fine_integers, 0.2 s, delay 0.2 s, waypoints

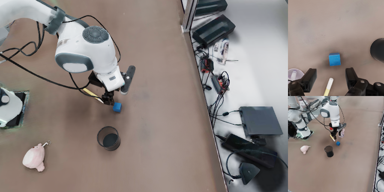R 543 -20 122, 1 -3 -100, -31 -95 3, 56. Camera 648 -402 863, 3 45 -89, 100 -7 0
54287,-2003,12220,30689,-4928,192,5628

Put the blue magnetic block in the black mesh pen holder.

53897,-2623,7898,31111,-4058,14,5640
